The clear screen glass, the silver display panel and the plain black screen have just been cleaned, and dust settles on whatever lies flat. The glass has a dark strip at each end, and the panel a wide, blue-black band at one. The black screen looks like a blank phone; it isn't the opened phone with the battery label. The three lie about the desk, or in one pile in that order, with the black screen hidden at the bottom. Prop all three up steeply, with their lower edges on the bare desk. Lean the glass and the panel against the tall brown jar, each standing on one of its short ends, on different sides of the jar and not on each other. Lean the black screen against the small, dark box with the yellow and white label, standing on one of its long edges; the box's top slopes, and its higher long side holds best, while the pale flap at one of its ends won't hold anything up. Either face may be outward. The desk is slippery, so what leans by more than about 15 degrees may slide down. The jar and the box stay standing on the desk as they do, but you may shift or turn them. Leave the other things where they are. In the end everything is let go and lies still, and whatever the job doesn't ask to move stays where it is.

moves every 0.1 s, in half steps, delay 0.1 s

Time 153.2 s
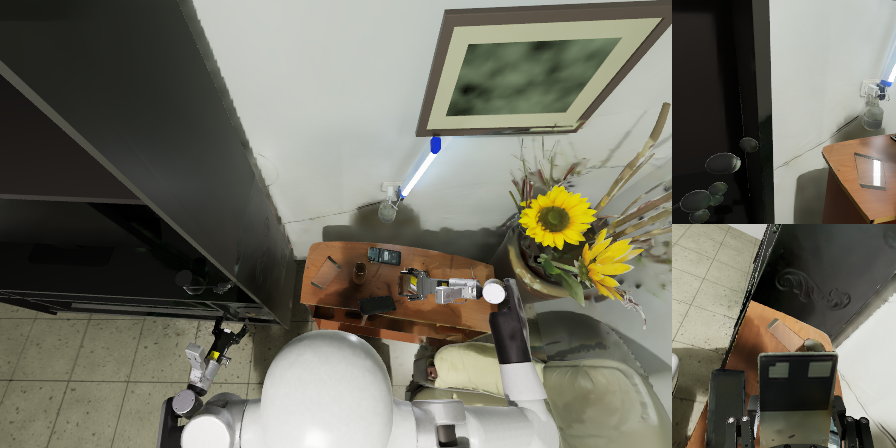C563 R550758326409537521505459591062e613731234 L417767301530525592595496469070e414719170

R435546559460512538490e461544563
R425548561459510534490e457540570
R422544556466506525490e457530570
R431536542473502518490e464520559
R455520527483500511490e477510540
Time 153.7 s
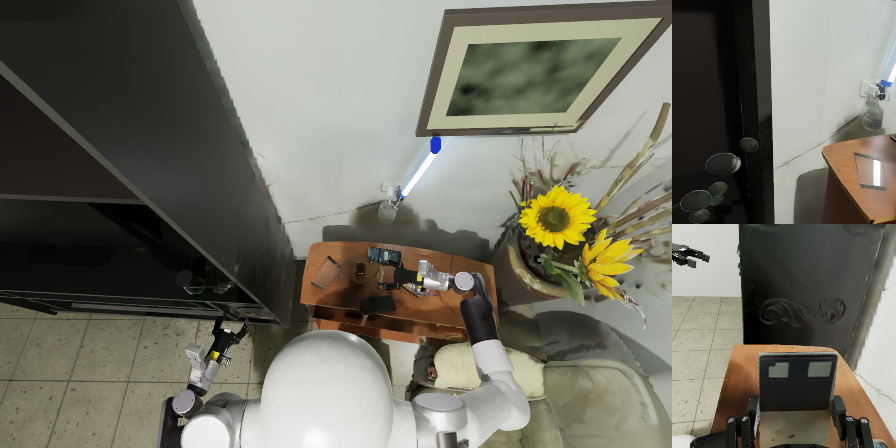C563 R534770338404517520520495598062e604740248 L417767301530525592595496469070e414719170

R482508514493500503490e490502518
R496500507
hold
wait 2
R496502501
R493504503
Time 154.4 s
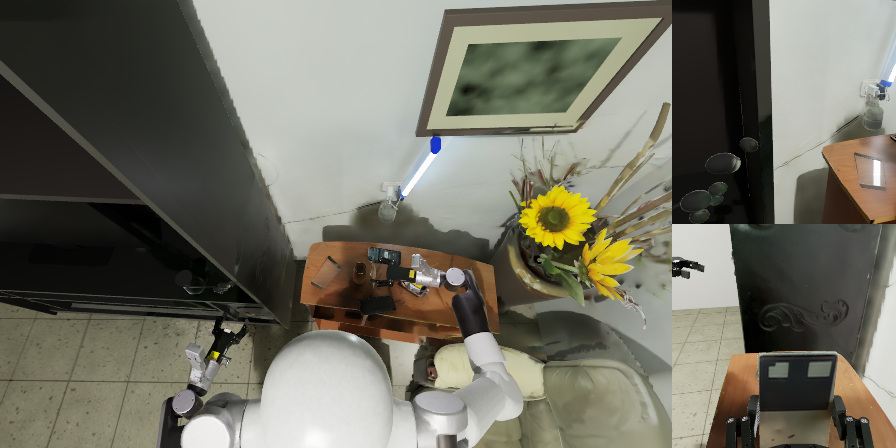C563 R530772341403515520520500598062e601741252 L417767301530525592595496469070e414719170

R491506502
R493504503
R494502501e508486508
R493504503e510484509
R498506502
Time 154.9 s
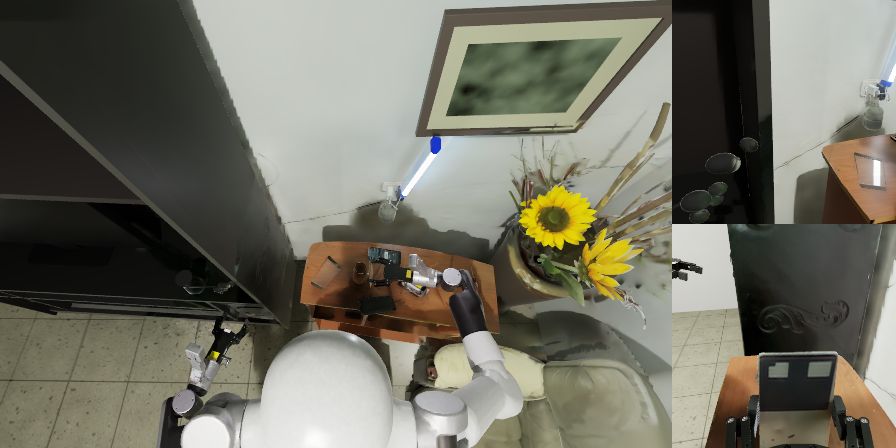C563 R527773341403515520520501598063e601741253 L417767301530525592595496469070e414719170

R497502503
R496504501
R494506501
R493506503
R496504501e506490510
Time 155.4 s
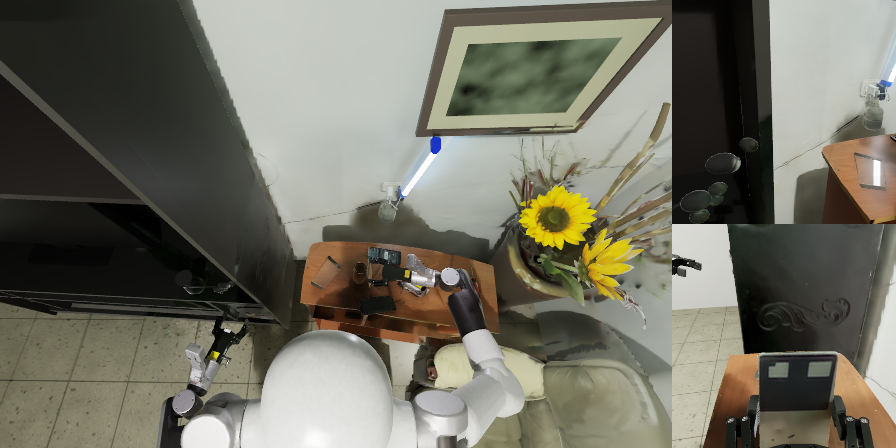C563 R526774342403516520520501598063e601740254 L417767301530525592595496469070e414719170

R498504502e508488508
R504508501
R504506501
R502502500500500500514
R500500500500500500508
